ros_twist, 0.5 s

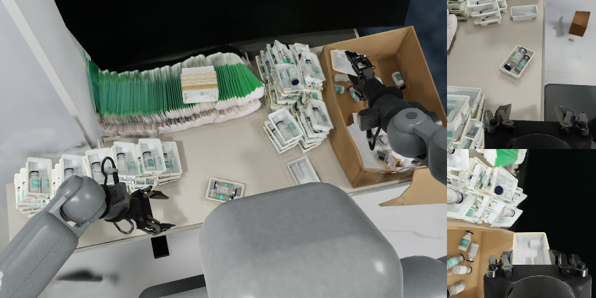R 594 -426 234, 88 4 -48, 47 14 87, 60. L 361 89 93, 3 -60 -80, -100 -5 0, 74. Camera -18 38 1350, 38 -9 -92, -23 -97 0

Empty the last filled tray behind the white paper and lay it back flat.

right_twist: {linear: {x: -0.035, y: 0.104, z: 0.038}, angular: {x: 0.50, y: 0.05, z: -0.13}}
right_gripper: {position: 0.058}
left_twist: {linear: {x: -0.016, y: 0.106, z: 0.015}, angular: {x: 0.01, y: 0.01, z: 0.17}}
left_gripper: {position: 0.075}
